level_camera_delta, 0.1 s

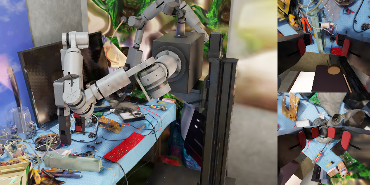R -83 734 2041, -23 96 -15, -28 9 96, 8. L -307 715 1377, 1 100 -2, 37 1 93, 106. Camera 866, 0 34 94, 100 0 0

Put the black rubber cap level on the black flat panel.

R505500510500505500493 L500500500
